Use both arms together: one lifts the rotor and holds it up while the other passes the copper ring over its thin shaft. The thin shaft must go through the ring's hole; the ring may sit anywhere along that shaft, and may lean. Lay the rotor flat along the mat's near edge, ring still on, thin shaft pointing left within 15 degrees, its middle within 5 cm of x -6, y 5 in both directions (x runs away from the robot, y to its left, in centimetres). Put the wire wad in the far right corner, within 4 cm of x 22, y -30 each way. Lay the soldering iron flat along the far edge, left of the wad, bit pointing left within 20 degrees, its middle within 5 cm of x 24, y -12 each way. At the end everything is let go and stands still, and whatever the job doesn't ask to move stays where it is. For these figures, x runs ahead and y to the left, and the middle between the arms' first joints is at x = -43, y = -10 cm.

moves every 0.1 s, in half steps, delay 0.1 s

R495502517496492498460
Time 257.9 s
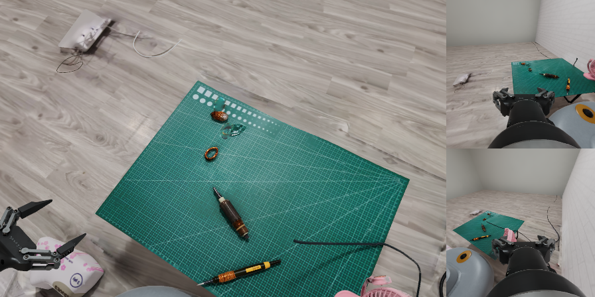C565 R597616203502558581600503495102e534576076 L423653284554556563576499436102e378620146

R489504535493484497460
R482506553488474493460e585450526
R477508564486470492464e600442536
R481510544489478495476
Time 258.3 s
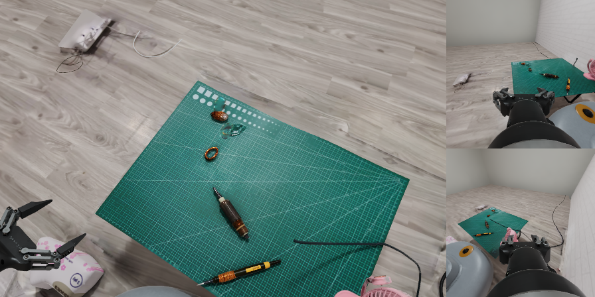C565 R594617211494563578600499508055e544571079 L423653284554556563576499436102e378620146

R479512543489478495487
R473514552486472492500
R477508544492476494500
R476510542492478494500
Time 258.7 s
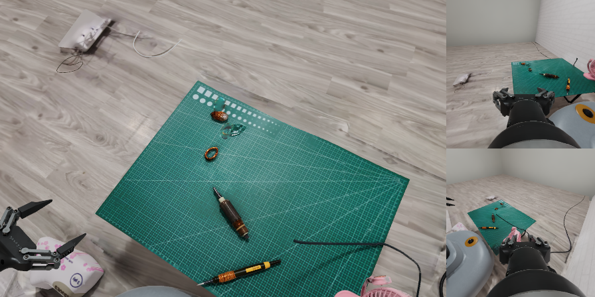C565 R589619221484569570596496526037e560566087 L423653284554556563576499436102e378620146

R470516550488472493500
R468510543492476494500
R472512540492478494500
R464518543488472493500
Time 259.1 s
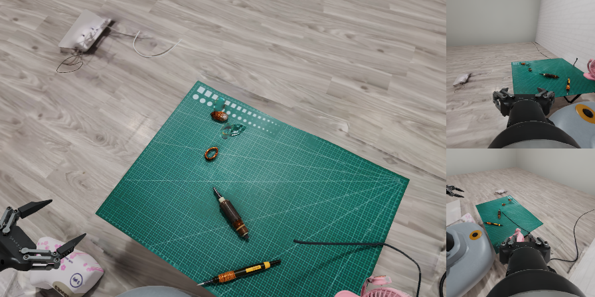C565 R583622229476574562591494542037e572565097 L423653284554556563576499436102e378620146

R468514539492478494500
R467514536492478494500
R458520541489472491500
R463514536492476492500
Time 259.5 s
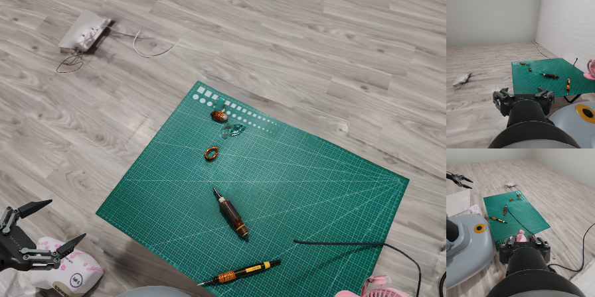C565 R576625237470580552581494558037e582564108 L423653284554556563576499436102e378620146

R462516532494478493500
R456522537491472492500
R458518532493476495500
R459518530493478495500
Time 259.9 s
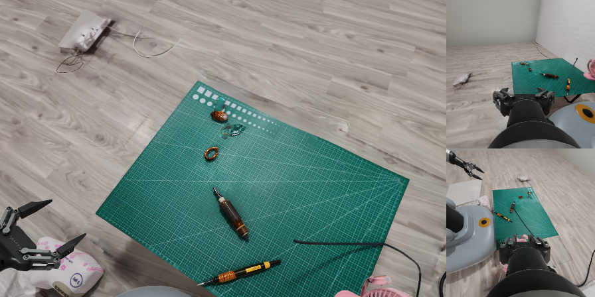C565 R568629244466584541569493572037e590564122 L423653284554556563576499436102e378620146

R452526530491472492500
R454520526492476492500
R456522522494476493500e518484564
R448528525492472492500e519478578
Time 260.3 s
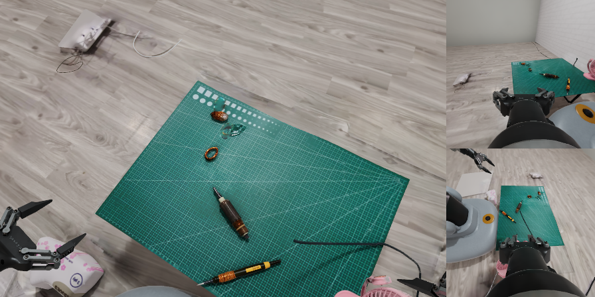C565 R559633249464588531555494583037e595564136 L423653284554556563576499436102e378620146

R457520523494476493500
R456520520495476491500
R447528521493474491500
R447524516494476493500
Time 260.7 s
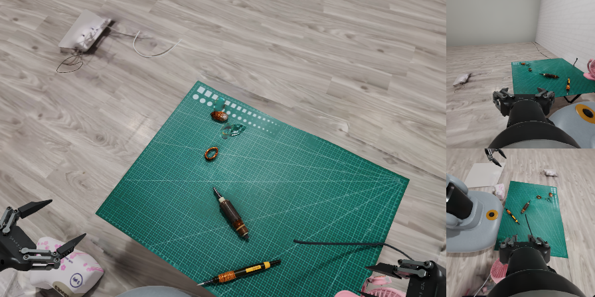C565 R550638253465591521539494592037e598561149 L423653284554556563576499436102e378620146

R451528514494476493500
R446534514495472491500
R447530512496474494500
R449532508496476494500e491486570
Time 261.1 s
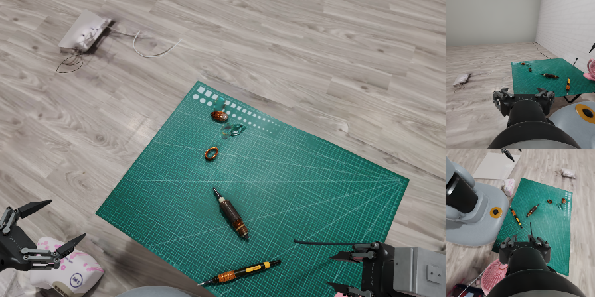C565 R539643257467594512521495598037e598560165 L423653284554556563576499436102e378620146

R444538509495474491500e488484580
R447534508495476491500
R449534508497476492500
R445542507497474492500
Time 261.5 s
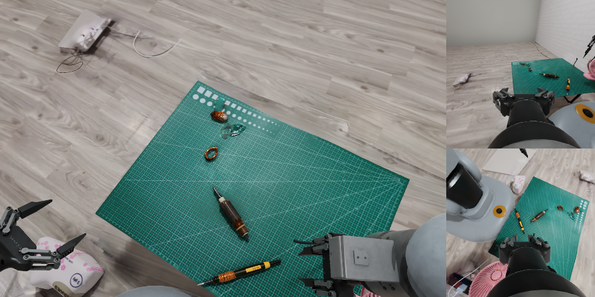C565 R529649259471596504504497600037e596559180 L423653284554556563576499436102e378620146

R440546503497474492500
R445550502499476493500
R448554499498478495500e471498568
R451554496498480495500e469496567
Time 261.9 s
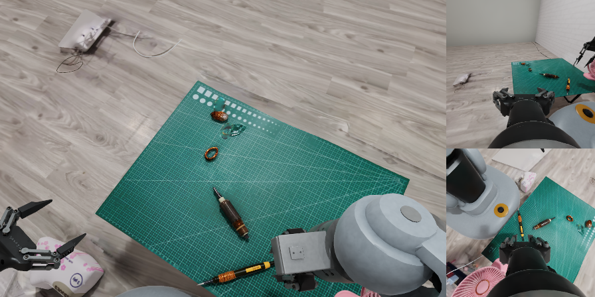C565 R517658260475597498486498599037e591560193 L423653284554556563576499436102e378620146

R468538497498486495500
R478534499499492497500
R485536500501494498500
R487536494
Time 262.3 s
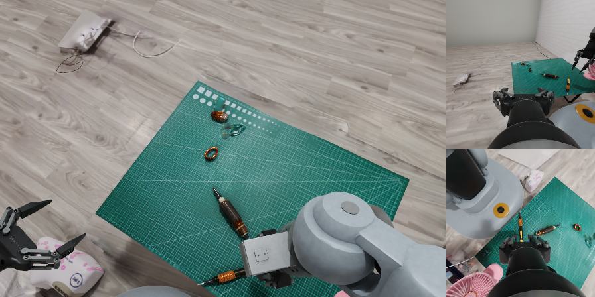C565 R511666260478598496478499597037e587560203 L423653284554556563576499436102e378620146

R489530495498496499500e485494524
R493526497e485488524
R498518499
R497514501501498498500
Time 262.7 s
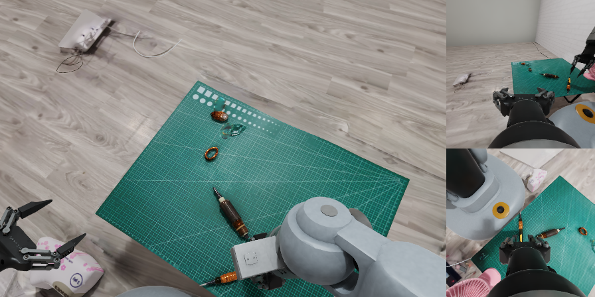C565 R509672259479598495475500597037e585560206 L423653284554556563576499436102e378620146

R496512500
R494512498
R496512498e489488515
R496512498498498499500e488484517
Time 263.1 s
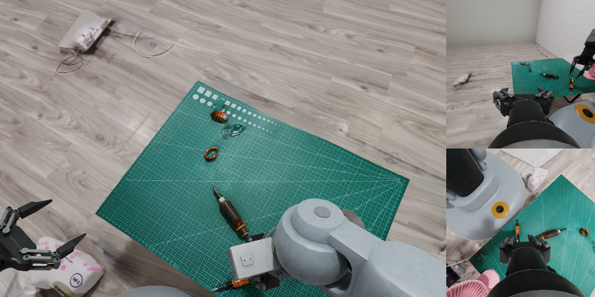C565 R508674259479598495475499597037e584561208 L423653284554556563576499436102e378620146

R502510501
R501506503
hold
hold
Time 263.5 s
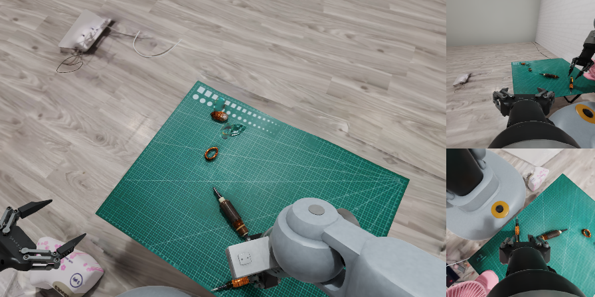C565 R508675260480598494474500596037e582559210 L423653284554556563576499436102e378620146

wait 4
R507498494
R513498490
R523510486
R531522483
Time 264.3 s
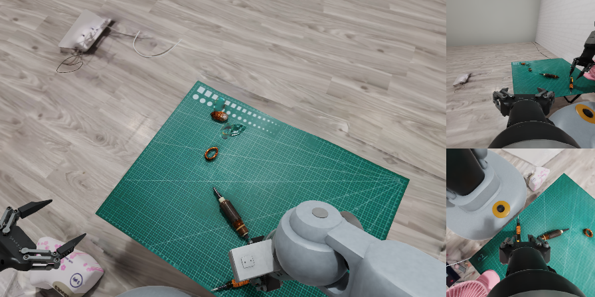C565 R509676258479598494473500596037e583559208 L423653284554556563576499436102e378620146

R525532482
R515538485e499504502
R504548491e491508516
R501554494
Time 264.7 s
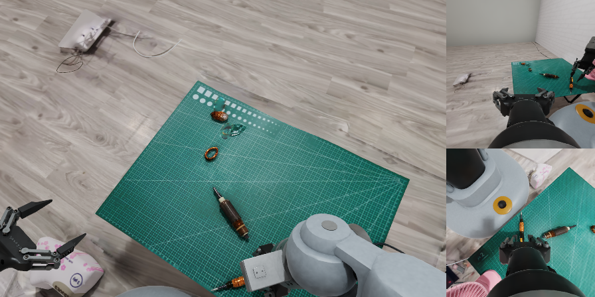C565 R513682256479598495474500596037e584561207 L423653284554556563576499436102e378620146

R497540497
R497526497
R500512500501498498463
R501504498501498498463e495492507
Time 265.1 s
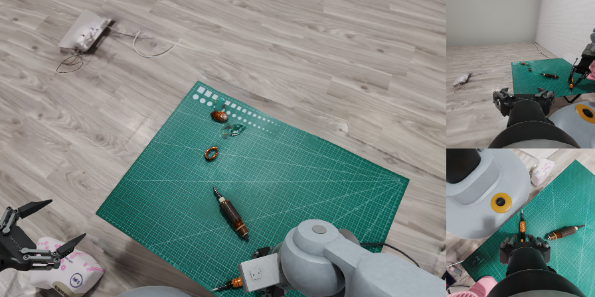C565 R512689255480598494473500596031e583563209 L423653284554556563576499436102e378620146

R500500500500500500475e496490505
R502500501500500500482
R502500501500500500482
R502500501500500500482
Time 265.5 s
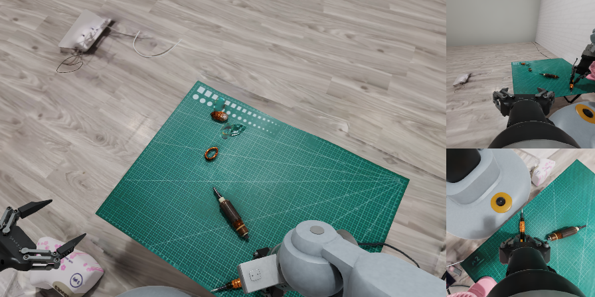C565 R512690255480598494473500596018e582562210 L423653284554556563576499436102e378620146

R502482501
R502464501
R498438504
R498422506
R498446506
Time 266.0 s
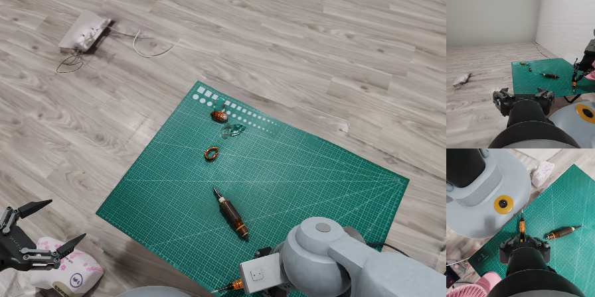C565 R512682254480598493473501596018e583559209 L423653284554556563576499436102e378620146

R499478506
hold
hold
hold
R499472502502504501490 L484494513501502503460
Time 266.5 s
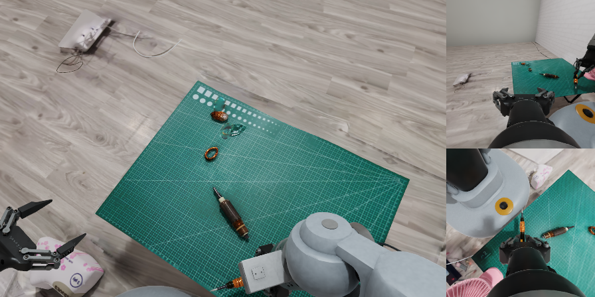C565 R512677255480598494473500596018e584555207 L423653284554556563576499436102e377620147

R499446502502506501490 L469488526501504507460
R499428508504506500490 L461482540501504509460e425484548
R502424512504506500490 L463478545501504507473e420478555
R502422512504508502490 L459484544501506509486
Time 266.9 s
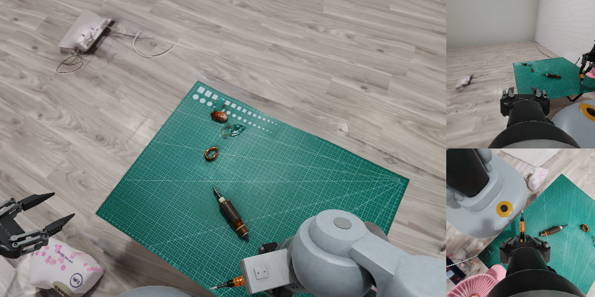C565 R512667255480598496477500597018e585550203 L418650290553558562574502433058e369620154

R502448512504506502490 L472492529499502506494
R503450514504504500490 L482486536500502504500
R503438514503506499490 L487480546500504504500e446484560
R503424523504508500490 L482474557499504506500e436474573
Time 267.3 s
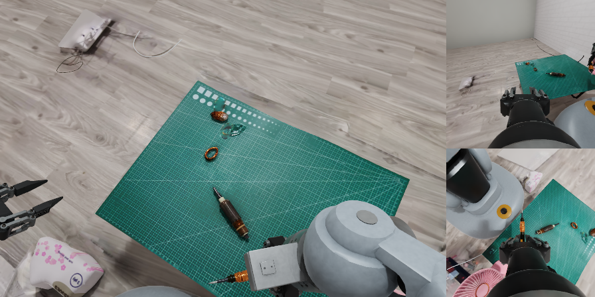C565 R513656257479598498482498598018e586545199 L414647297553560560572505431048e359618163

R503448519504506502490 L485488535
R506452522504506502490 L496488540500500504500
R509442525502508501490e491458492 L505486550498500504500e446458566
R510428537504510500490e487450490 L508480558498502504500e425426583
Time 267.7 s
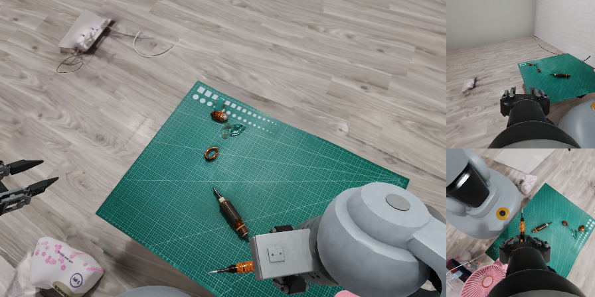C565 R514644260478598500487497599018e587540196 L412643306551562559572507430048e350614175

R510452528505506498490 L499496532498502506500
R511458531505506498490 L508500532496502505500
R512450538503508499490 L520498544e456436577
R515438552504508500490 L524496552497502507500
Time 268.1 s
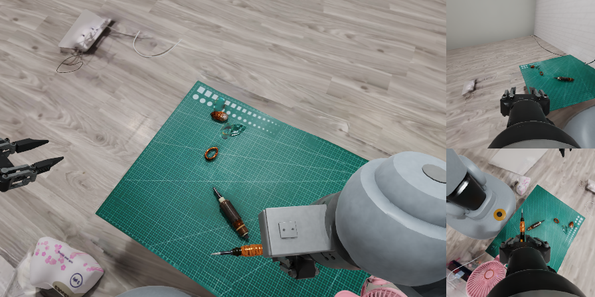C565 R516634266479598503492495600018e585534195 L415640315551563558571507430048e340603189

R509458539504506500490 L512504529495500507500
R510466542504506500490e483472508 L522500529e483456560
R514466549502508501490e478470515 L532504536495500502500e485448576
R524458567505512498490 L539508541493502506500
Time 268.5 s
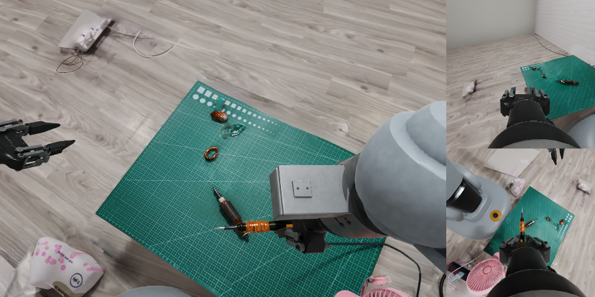C565 R517626274478597506496493600018e582529196 L420639323550566556570507429048e334593203

R518472545503508499490 L522504529
R514484548503506499490 L527506523497500503500
R517488562502508501490 L541510526e499428578
R519488571504512502490 L549510532496500505500e505408596
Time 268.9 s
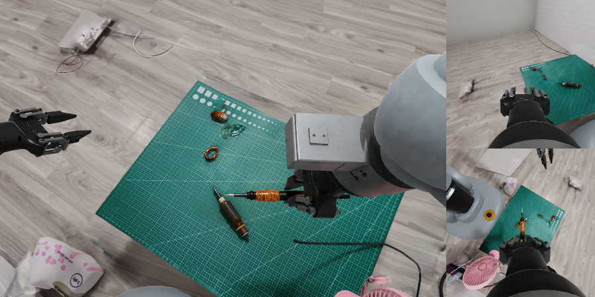C565 R521621284480598509502491600018e579527200 L427640329549568554570506429048e334585217

R514492548504508502490e482490521 L525516517495500507500
R513506547503508499490e480494526 L529516514496500505500
R522516560503510497490 L542516518495500502500
R524522571503510499490 L552518520496500505500
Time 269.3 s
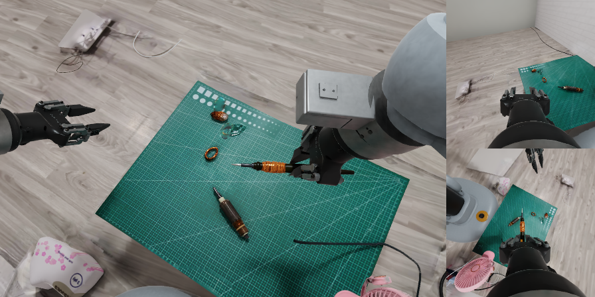C565 R524620295480597512508489599018e575526205 L435642333547571552570505429048e335571232

R518518545500506500490 L529516514
R515526541501508498490 L529522504496500505500
R515538550503510499490 L541526507494500504500
R517548555503510499490 L551526507494500504500
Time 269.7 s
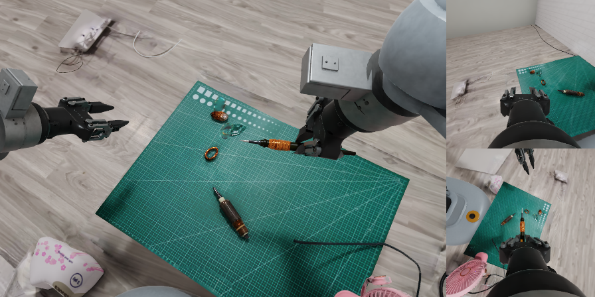C565 R528625308481597516515487598018e572531212 L446646336545574550571504429048e343557247

R515534537502506501490 L530520506
R512540533502506501490 L532520503496500505500
R513552540503508499490 L543524501496500505500
R512564542501510498490 L555526500496500505500
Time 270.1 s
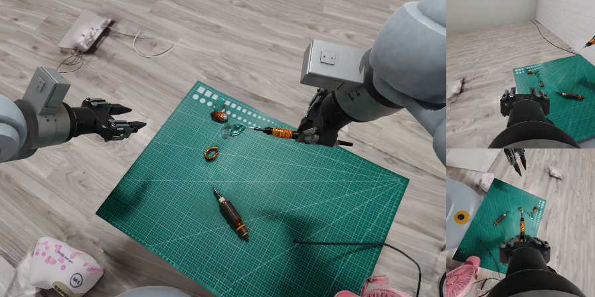C565 R531632315482597518519485597018e570535217 L452649336544576548571504430048e351550257

R509544525500506500490 L531522498
R508546521500506500490 L531522498497500503500
R510558528503508499490 L541528496495500502500
R510572528503510499490 L553530494495500502500
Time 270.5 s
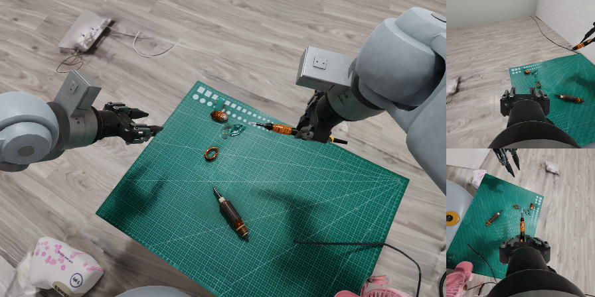C565 R533641321483597520524484596018e568542222 L461654336542578546571503430048e360547266

R506552516500506500490 L532522496
R505552513500506500490 L531522494497500503500
R505562519503508499490 L539530491494498504500
R504576517501508498490 L551532487494500504500
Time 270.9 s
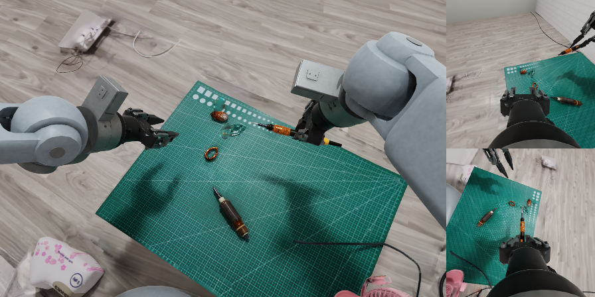C565 R534652326485596523529482594018e566549225 L469659334540581544572502431048e369546272

R501554509 L532522492
R501554507500506500490 L529526493497500501500
R504564511503508499490 L534534491497498503500
R501578507502508501490 L544540484494500504500
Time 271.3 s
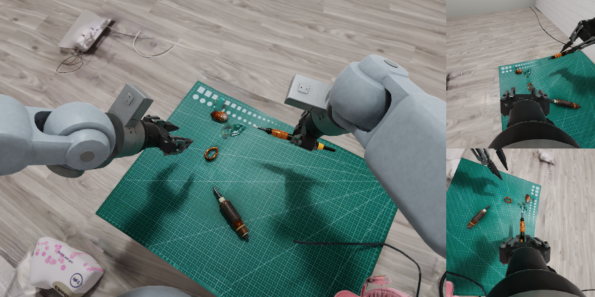C565 R535664329487596525533481592018e564556228 L476664332539582541572501431048e378547278

R498554504 L530526491
R499554502500506500490 L520524498
R500564504503508499490 L520530498499498502500
R496580498500508500490 L525536491
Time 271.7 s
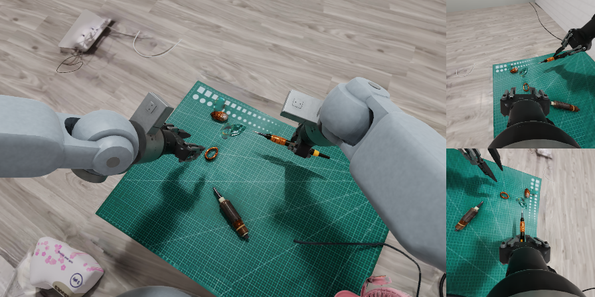C565 R536675330489596527538479590018e563564230 L482670330537584539572500431048e386550282

R497556497 L517524496
R498536499 L509518499
R499530502 L507516505497498501500
R498530499 L506512502
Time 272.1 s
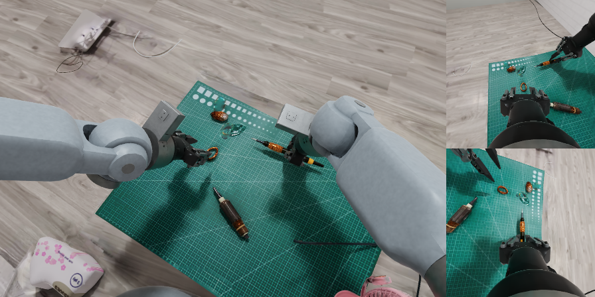C565 R536685330489596527540480589018e561571231 L485675329537585539572500431048e390552284

R498524499 L501504503e497510501
R500512500501500498515 Le494508499
R500504500501500498515e494494504
R498502499500500500513e496492505
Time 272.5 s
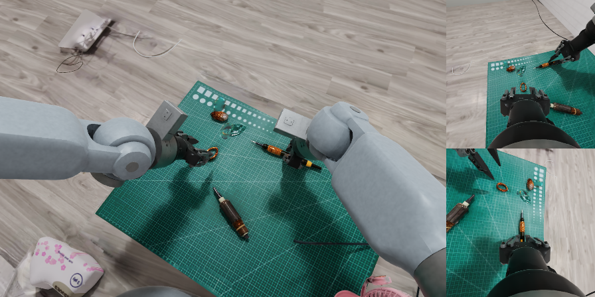C565 R535689330489596527541480589023e559573231 L486676330536585538573500431048e391554284

hold
hold
hold
hold
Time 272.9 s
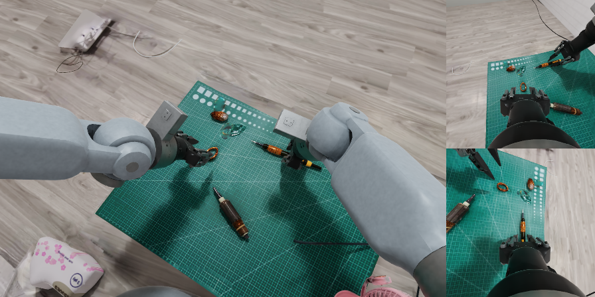C565 R535689330489596527540480589032e559572232 L486676330536585538573500431048e391554284

R501476498
R502458494
R503462497
R502468496
R499470493
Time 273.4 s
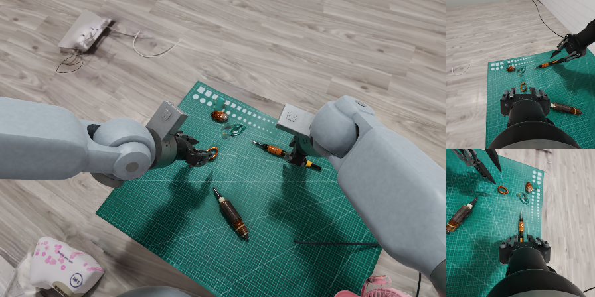C565 R536683329490596527540479589032e561568231 L486676330536585538573500431048e391554284

R500468496
R499474497
R500480496
R500484496e501478498
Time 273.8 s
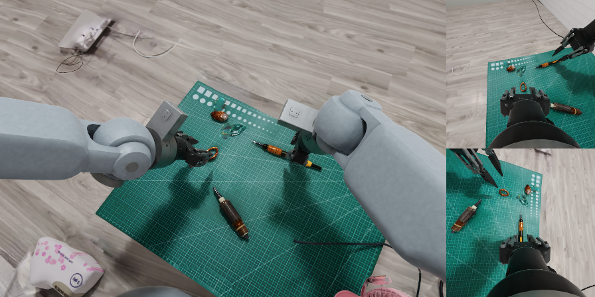C565 R536678328490596527540479589032e563564230 L486676330536585538573500431048e391554284

R499486497e500480500
R503488499
R501490498
R502490496
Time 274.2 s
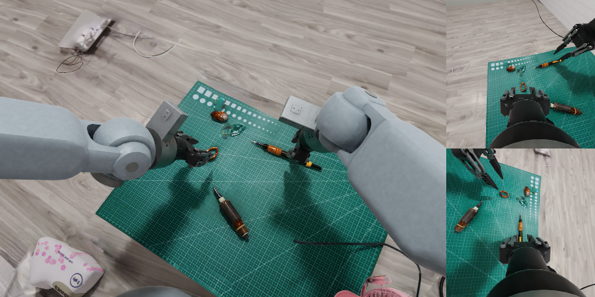C565 R536675328489596527540479589032e563561229 L486676330536585538573500431048e391554284

R502490494
R502494496
hold
hold
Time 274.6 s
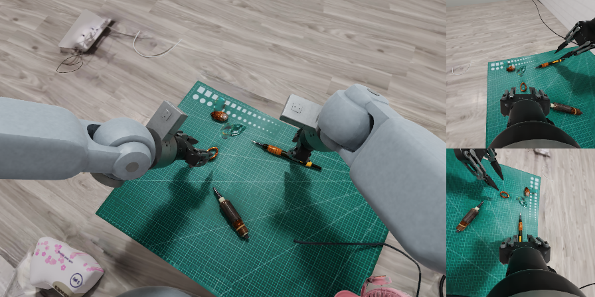C565 R536674328490596527540479589032e564560229 L486676330536585538573500431048e391554284

hold
R498488495499502502518
R497474492501506503518
R478460475501512507512
R462452457500518511500
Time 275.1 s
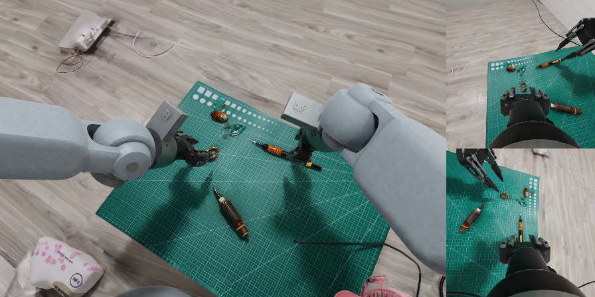C565 R536671326489596528544480587048e566558227 L486676330536585538573500431048e391554284

R449462446500518511500
R448474445502516512500e529470467
R444484439499514513500e523470471
R455492437499514508500
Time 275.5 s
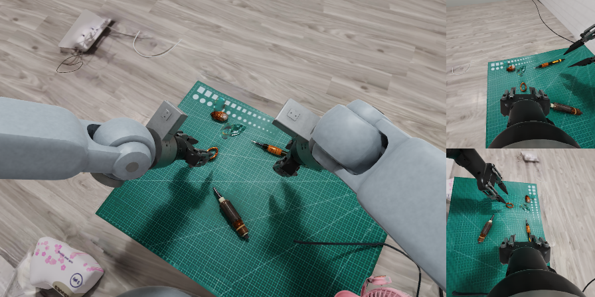C565 R527664316485594530558484580049e573554220 L486676330536585538573500431048e391554284

R453498438501516509500
R446502438499516513500e518490477
R444508437497516512500e511488485
R454510441499516508500
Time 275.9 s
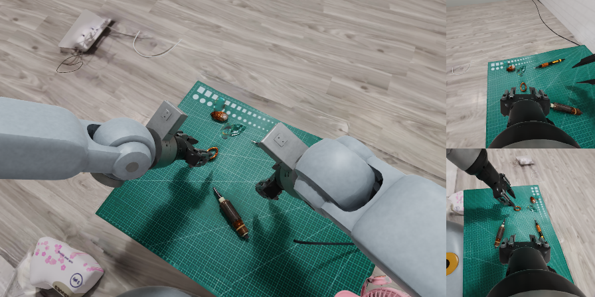C565 R517664305482593532569489572049e577552215 L486676330536585538573500431048e391554284

R451514437498514510500
R450524444497514512500e504504495
R454528454498512510500e493492506
R470526463498510506500
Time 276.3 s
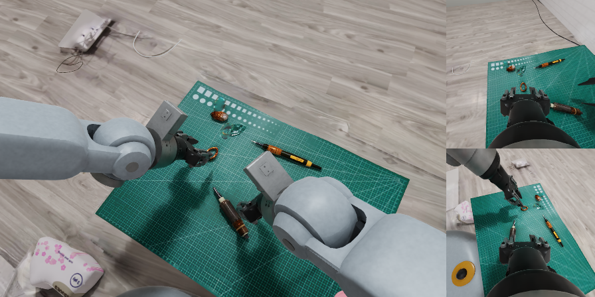C565 R508667295479592533578495563049e579553213 L486676330536585538573500431048e391554284

R476520470498508506500
R480518476498506504500e486482513
R484518487500504504500e478470521
R494518493500502500500
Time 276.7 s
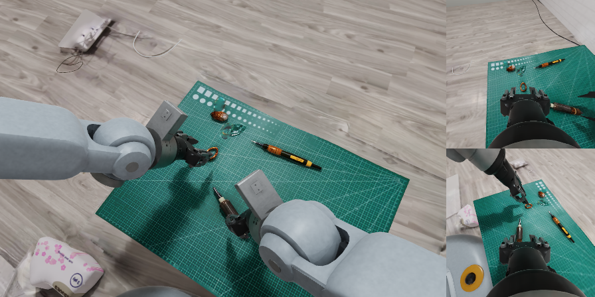C565 R503671290478591534581499558049e578552215 L486676330536585538573500431048e391554284

R499518493
R494514498499502502500
R494514498e479480517
R497512497499504502500e476474520
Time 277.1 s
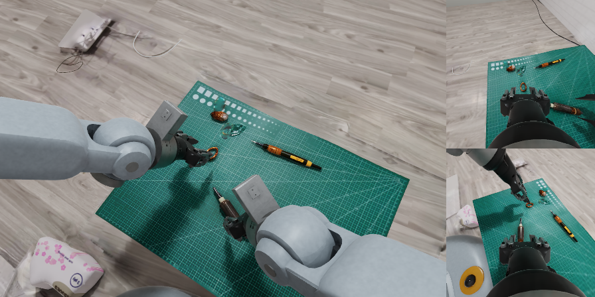C565 R502673289477591534582500557049e575551217 L486676330536585538573500431048e391554284

R503510499
R501510498
R496510498
R499508497
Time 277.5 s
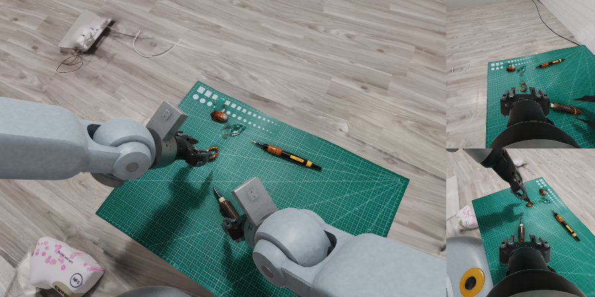C565 R502675289477591534583500556049e573548219 L486676330536585538573500431048e391554284

R501504498e493494506
Re494494504
hold
hold
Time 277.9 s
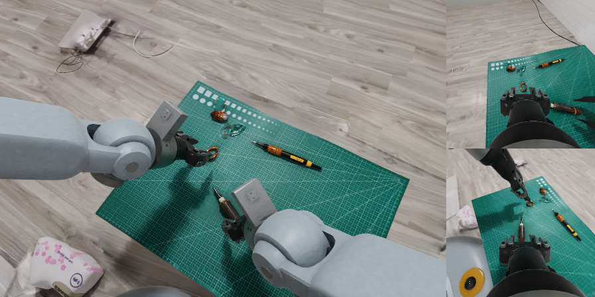C565 R502676289477591534583500556049e572548220 L486676330536585538573500431048e391554285

hold
R496528505 L511526505500496500500
R492554509 L521550507500490500500
R491564505 L520560504500494500500
R493558506 L514554508
